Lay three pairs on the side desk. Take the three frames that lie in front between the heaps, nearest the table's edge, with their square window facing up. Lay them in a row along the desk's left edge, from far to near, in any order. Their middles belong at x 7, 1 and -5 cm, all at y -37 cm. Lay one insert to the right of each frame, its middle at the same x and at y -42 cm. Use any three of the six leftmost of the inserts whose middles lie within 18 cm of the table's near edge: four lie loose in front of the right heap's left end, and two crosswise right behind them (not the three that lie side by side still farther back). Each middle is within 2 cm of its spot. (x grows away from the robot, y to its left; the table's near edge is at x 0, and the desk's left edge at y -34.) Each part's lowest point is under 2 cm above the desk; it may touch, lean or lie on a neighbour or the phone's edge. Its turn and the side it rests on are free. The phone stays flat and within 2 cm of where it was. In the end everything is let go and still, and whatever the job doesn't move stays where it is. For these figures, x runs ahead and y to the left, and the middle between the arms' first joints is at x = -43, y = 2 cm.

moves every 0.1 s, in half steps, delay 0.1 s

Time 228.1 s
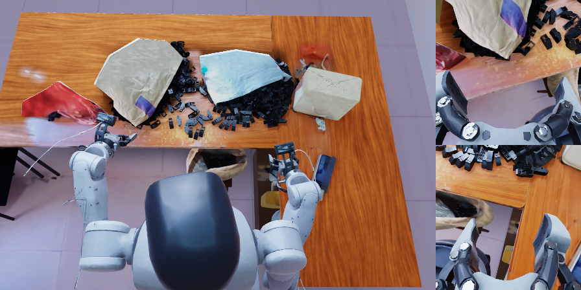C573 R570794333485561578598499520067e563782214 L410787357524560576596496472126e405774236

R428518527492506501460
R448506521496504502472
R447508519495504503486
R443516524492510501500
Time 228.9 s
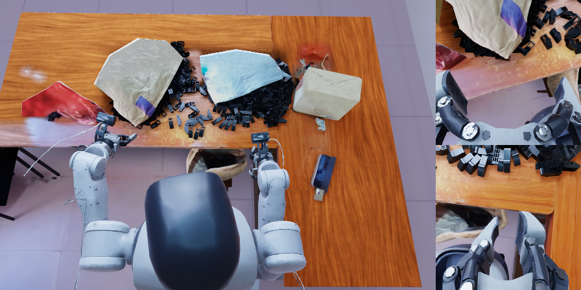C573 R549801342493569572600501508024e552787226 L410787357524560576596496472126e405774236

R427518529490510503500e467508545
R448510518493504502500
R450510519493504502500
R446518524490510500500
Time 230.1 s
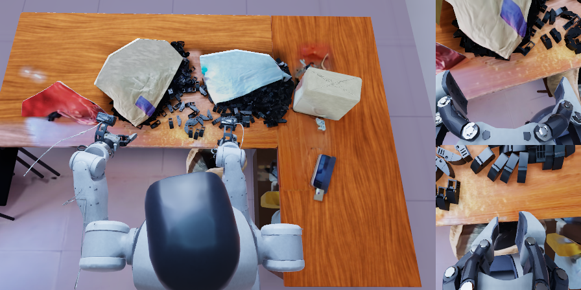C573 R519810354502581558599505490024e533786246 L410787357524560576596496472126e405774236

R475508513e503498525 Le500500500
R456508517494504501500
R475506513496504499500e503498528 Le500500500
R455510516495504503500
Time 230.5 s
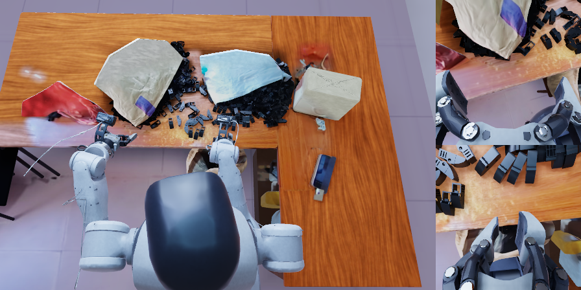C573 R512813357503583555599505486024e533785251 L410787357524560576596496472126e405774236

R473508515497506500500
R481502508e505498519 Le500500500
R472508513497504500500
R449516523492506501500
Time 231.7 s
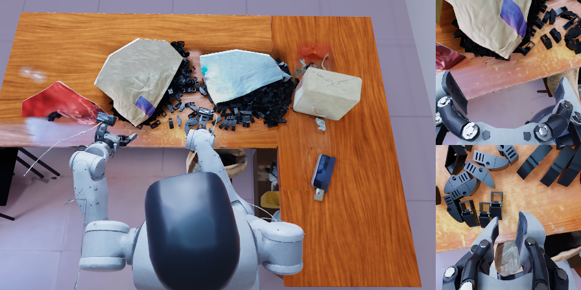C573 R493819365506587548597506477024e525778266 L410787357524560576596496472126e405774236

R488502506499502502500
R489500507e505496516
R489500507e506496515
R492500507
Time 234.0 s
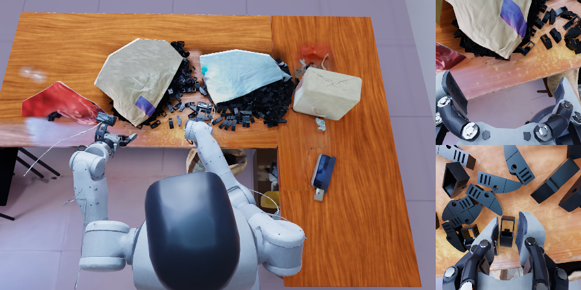C573 R491828374505589544597506476020e526773278 L410787357524560576596496472126e405774236

R503502500500500500481
R501502498500500500481
R502490494500500500481e513504503
R500476490e516506502
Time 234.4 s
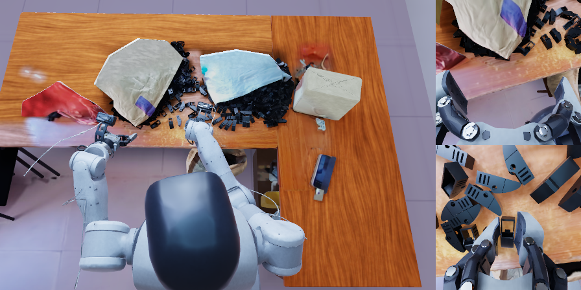C573 R491827374505590544597507476020e527773278 L410787357524560576596496472126e405774236

R499452489
R495436486
R498460493
R500488500
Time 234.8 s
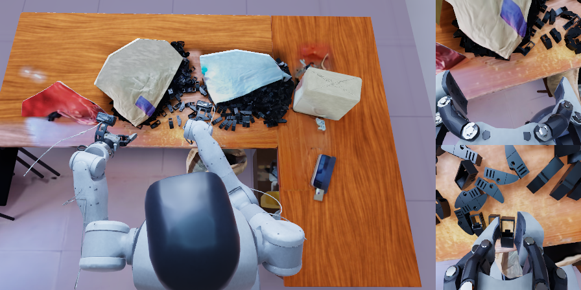C573 R490818372505589545597507476020e529774278 L410787357524560576596496472126e405774236

hold
hold
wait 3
R529500495503498500490
R559500490506498499490
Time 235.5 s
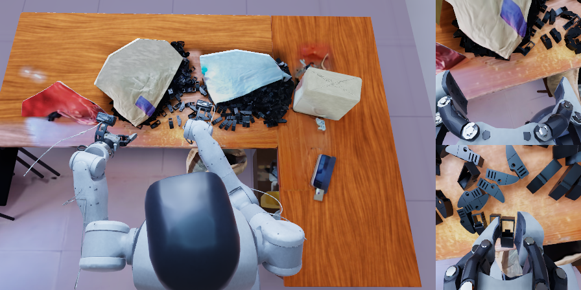C573 R493817371505589545597507477020e531775277 L410787357524560576596496472126e405774236

R549502490
R547500491504498498490
R560498491507496498490e523524464
R574500489507496498490e526526457
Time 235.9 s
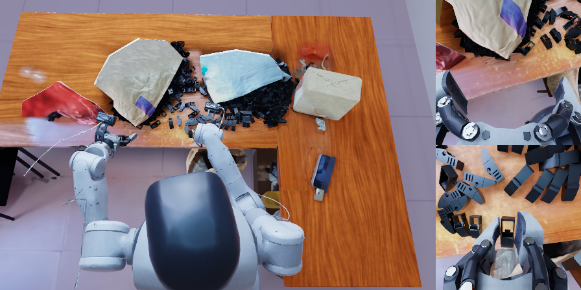C573 R504817370505587549598506479020e537780272 L410787357524560576596496472126e405774236

R545502492
R546502496504500501490
R558498494504496501490
R578500495506496499490
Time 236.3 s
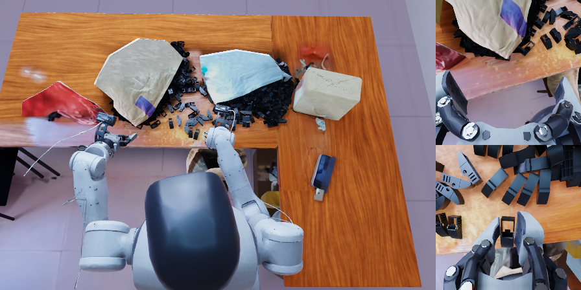C573 R515817368504585552598506482020e542783266 L410787357524560576596496472126e405774236

R546500496
R548500497503498500490e515508481
R560498498503496500490e523508480
R578500498503498500490
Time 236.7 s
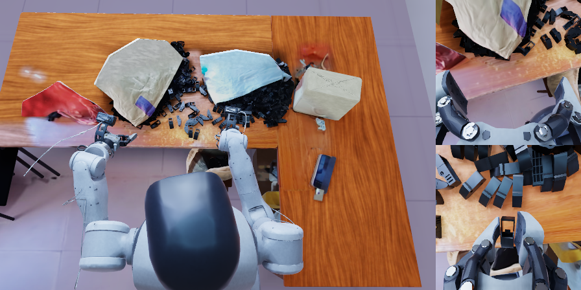C573 R527817367503584554599506485020e549785262 L410787357524560576596496472126e405774236

R550500498
R548500500502498501490
R560500501502494501490
R582500503501496498490
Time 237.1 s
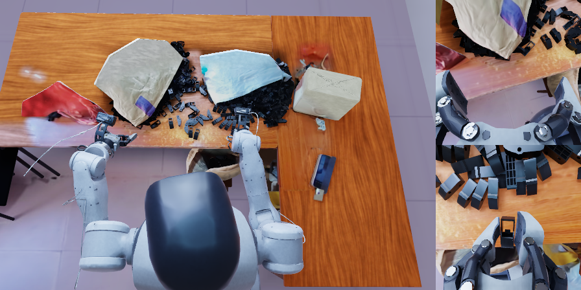C573 R538817367501584555599507489020e555786260 L410787357524560576596496472126e405774236

R550500501
R549500503500498500490
R558500504499494502490
R581498507498498499490
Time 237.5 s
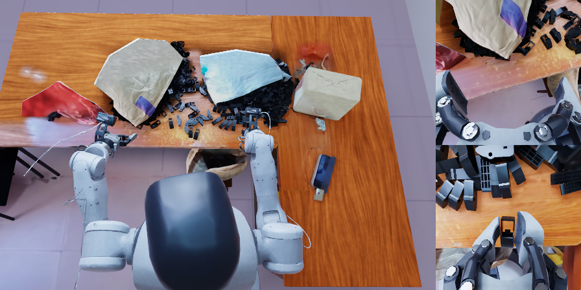C573 R549818367499584554599507492020e561786259 L410787357524560576596496472126e405774236

R552498505
R549498505497498500490
R558500507496494502490
R580498512496496499490e555482515
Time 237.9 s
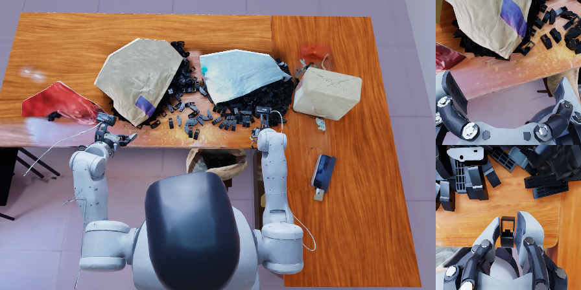C573 R561818368497585553600506495020e568784260 L410787357524560576596496472126e405774236

R551498507e544486509
R552498508497498498490
R558500507494496501490
R578498510494498501490
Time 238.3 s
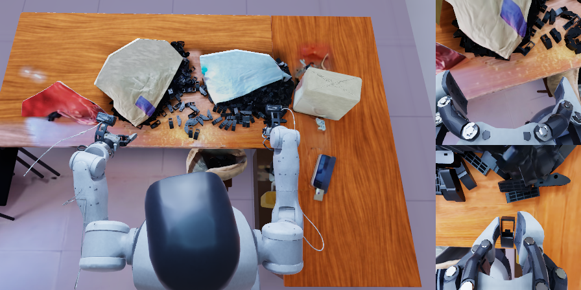C573 R572818369496587549600506498020e576782263 L410787357524560576596496472126e405774236

R549498508
R548502507496498502490e541478512
R556508506494496501490e549472515
R572506508492498497490
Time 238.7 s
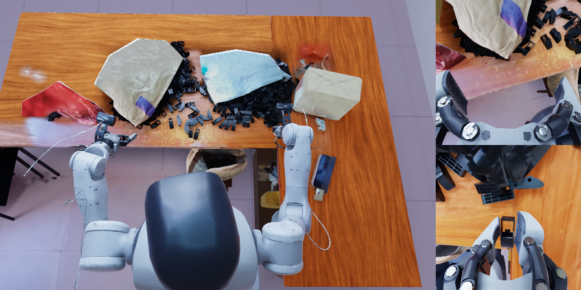C573 R584818370494588546600506500020e582778266 L410787357524560576596496472126e405774236

R545506507
R525516507
R512526504e517492498
R507528501e518492496
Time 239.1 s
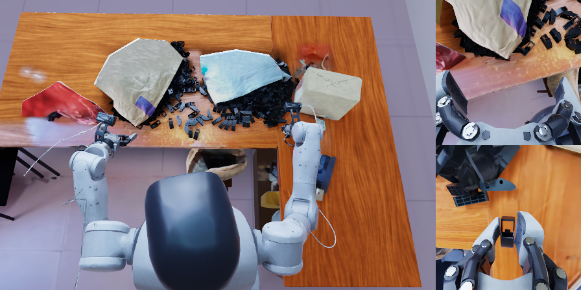C573 R590822372494589545600507500020e586775267 L410787357524560576596496472126e405774236

R508524499
R504520498
R503516500
R503514500
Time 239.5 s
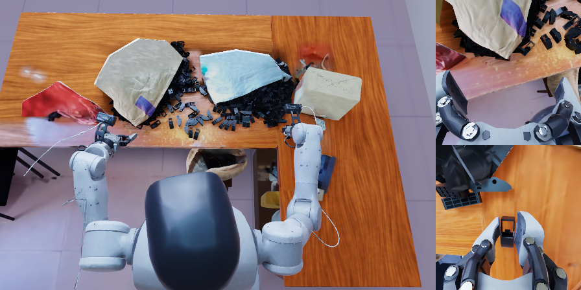C573 R592825372494589544600506500020e588774267 L410787357524560576596496472126e405774236

R502512501
R502512501
R500512500e511494499
R499508502e514492498
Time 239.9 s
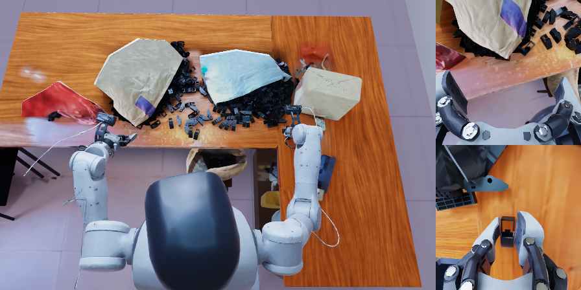C573 R592828372494589544600507500020e588774267 L410787357524560576596496472126e405774236

R503504500500500500514
R502502501500500500507
hold
hold
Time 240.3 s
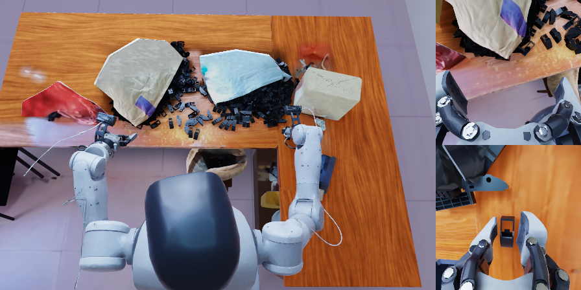C573 R592829371494590544600506500027e589773267 L410787357524560576596496472126e405774236

R500498503
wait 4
R500480500
R500460500
R492448501
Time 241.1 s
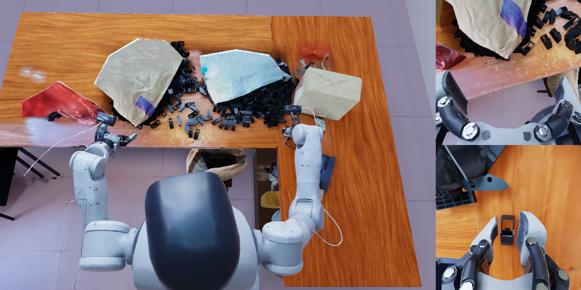C573 R592825371494590544600506501027e590773267 L410787357524560576596496472126e405774236

R482446501
R456468498
R435486495504502501500e500506487
R421502487504502501500e499508482
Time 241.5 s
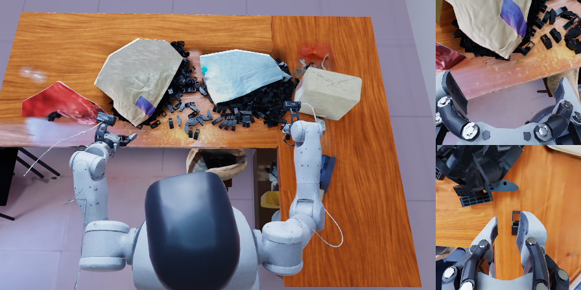C573 R584818371495589546600507499027e590773266 L410787357524560576596496472126e405774236

R450504489
R451504492501500498500
R439502490503504500500
R417502486
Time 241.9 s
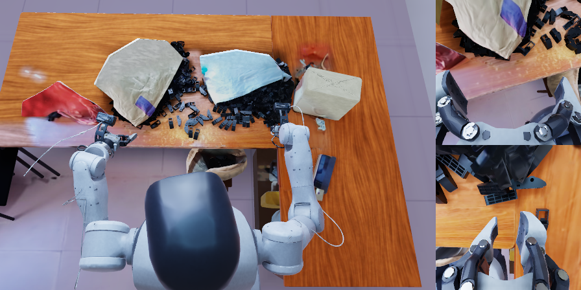C573 R573818370496588548600506497027e589775264 L410787357524560576596496472126e405774236

R443502488502502501500e498502496
R443502491e498500499
R437502489501504498500
R420500488
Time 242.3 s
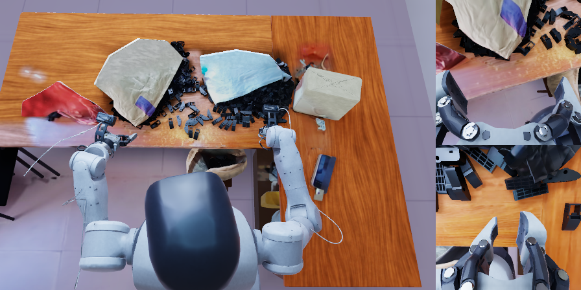C573 R561818368498587549600506494027e586776264 L410787357524560576596496472126e405774236

R442500490502500501500
R445500490502502501500
R435500490502506501500e485504509
R417502486e482502514
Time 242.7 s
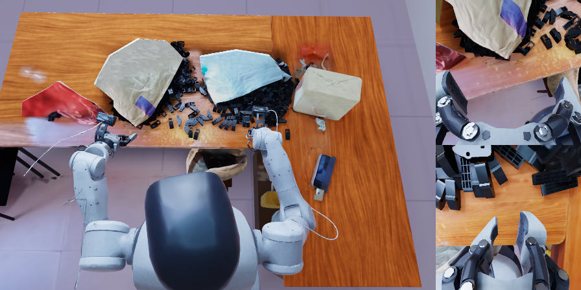C573 R549818366499587550599506491027e582778265 L410787357524560576596496472126e405774236

R444498494503500500500
R444498494500502500500
R435500492500504500500
R419500490502504501500
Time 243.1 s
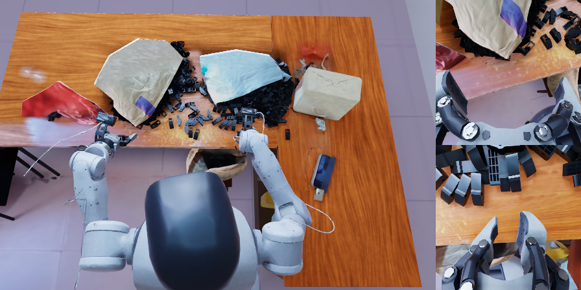C573 R537818365501586551599506489027e577779267 L410787357524560576596496472126e405774236

R443502491
R442502493499502502500
R437500494
R421500491499502502500
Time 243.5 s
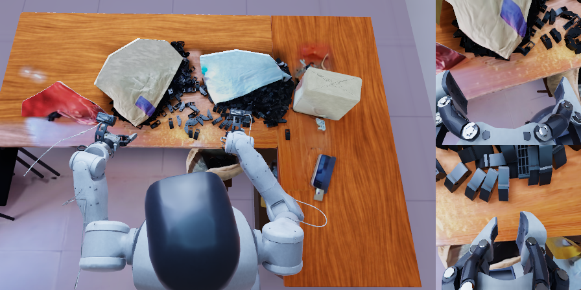C573 R524818364502586551599506486027e569781270 L410787357524560576596496472126e405774236

R445502495e446510504
R445502495497502500500e437512499
R435506492496506502500
R422506492498504503500
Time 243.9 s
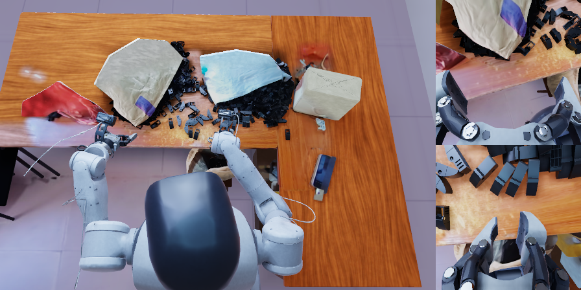C573 R512818363504586551598506483027e558782271 L410787357524560576596496472126e405774236

R445504495e435504492
R446502498497502500500e425502489
R434510494495506503500
R428508495495504503500
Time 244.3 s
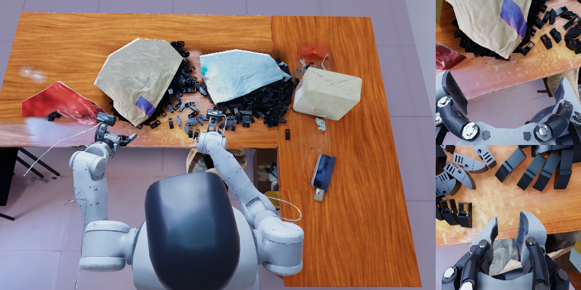C573 R499819363504587550598506481027e545782271 L410787357524560576596496472126e405774236

R447504499e432490493
R456502501e431492484
R459510494495504503500
R468508495
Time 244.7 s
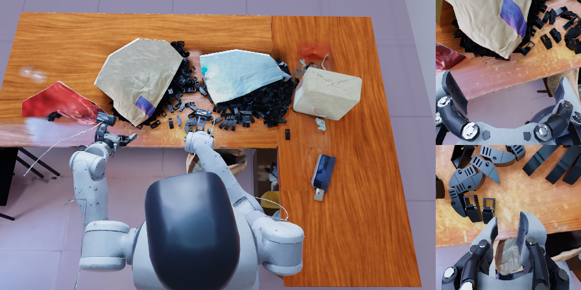C573 R489820363504587548598506480027e533780270 L410787357524560576596496472126e405774236

R474502500
R479500501e463490492
R482502501e463492489
R484506495
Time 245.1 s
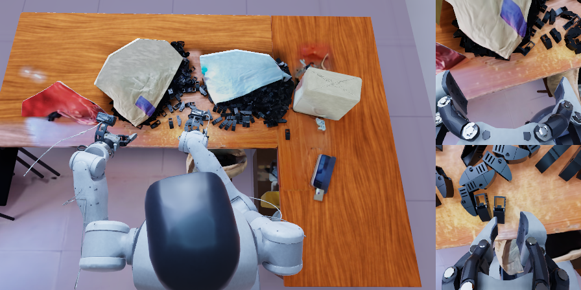C573 R485819363505587549598506479027e528778270 L410787357524560576596496472126e405774236

R490506497
R488502499
R487502500
R489500501
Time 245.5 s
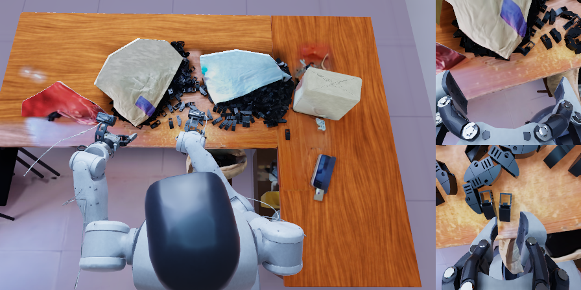C573 R483820363505588548598506479027e525777269 L410787357524560576596496472126e405774236

R493500499
R496500499e490496497
Re490496497
R497502498
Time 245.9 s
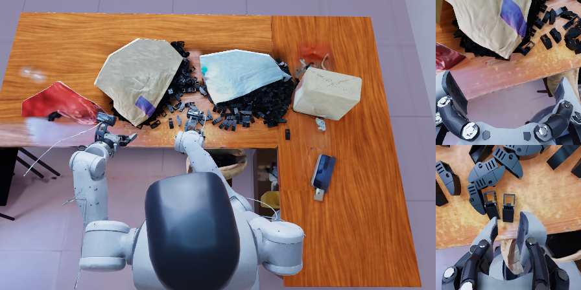C573 R482820363505587548598506479027e524777269 L410787357524560576596496472126e405774236

hold
hold
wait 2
R507516521494504501500
R512530543490506503500
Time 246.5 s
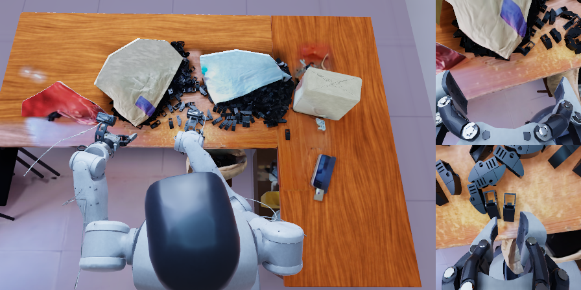C573 R482822364505588547597506478027e523776271 L410787357524560576596496472126e405774236

R510526536494504501500
R505520516
R500518500
R506516499
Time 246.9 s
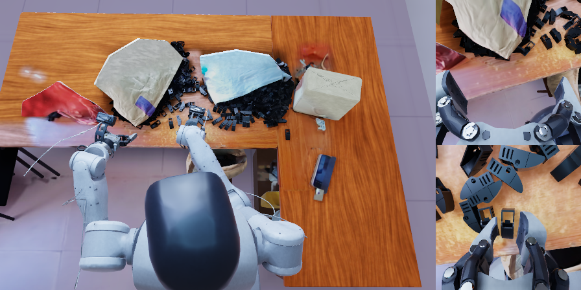C573 R483826369505589545597506476027e522773275 L410787357524560576596496472126e405774236

R504514498
R505514497
R502508497499500502474
R502504497499500502474e513504505
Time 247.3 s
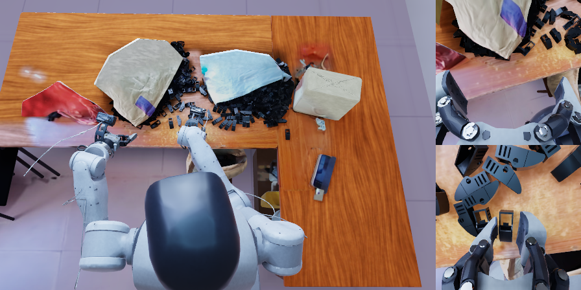C573 R484828369505589545597506477020e523773274 L410787357524560576596496472126e405774236

R503502500500500500481e514502508
R503502500500500497481
R501488496498500499481
R500476490
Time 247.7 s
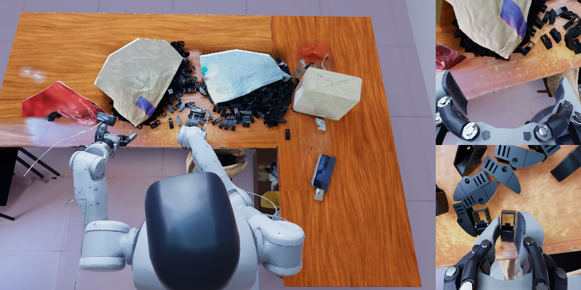C573 R484828368505590544597506476020e525774275 L410787357524560576596496472126e405774236

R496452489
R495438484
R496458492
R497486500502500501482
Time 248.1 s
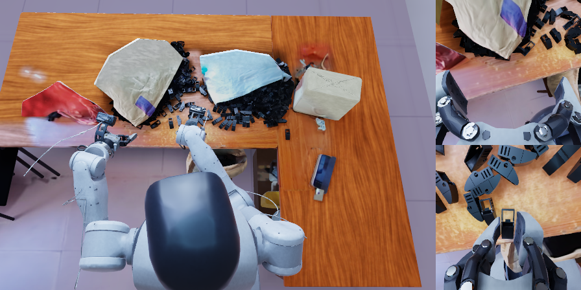C573 R483818366505589544597506477000e525774275 L410787357524560576596496472126e405774236

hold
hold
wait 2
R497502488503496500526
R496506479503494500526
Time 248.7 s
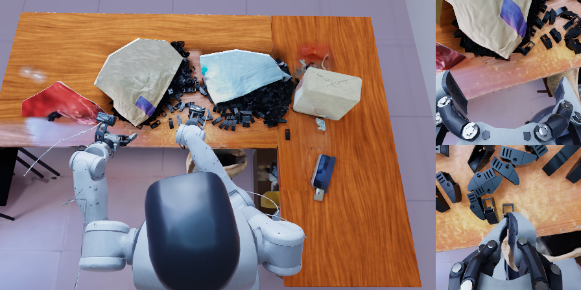C573 R483818366505589545597507477007e526775274 L410787357524560576596496472126e405774236

R493510477503494500519
R496506482503494500500
R497506485e491508475
R497504488501496498500e487506477
